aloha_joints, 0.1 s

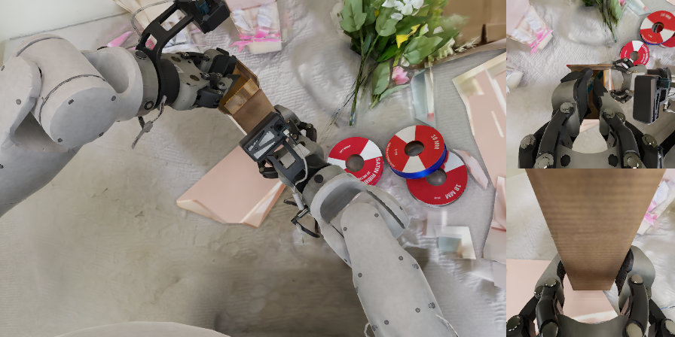R joints -92 -85 74 -93 -93 -21 2, 443 -14 102, 78 60 -18, 62 -79 0, 62. L joints 27 -64 -32 -104 32 11 -73, 456 -12 256, 36 -44 -82, -77 -63 0, 0. Camera 122 -218 855, 31 27 -91, -5 -95 -30
[0.465, -1.111, -0.558, -1.809, 0.563, 0.197, -1.268, 0.00, -1.604, -1.490, 1.283, -1.622, -1.617, -0.361, 0.029, 0.52]

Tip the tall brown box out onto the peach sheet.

[0.476, -1.102, -0.543, -1.803, 0.564, 0.183, -1.242, 0.30, -1.604, -1.490, 1.283, -1.622, -1.617, -0.361, 0.029, 0.46]
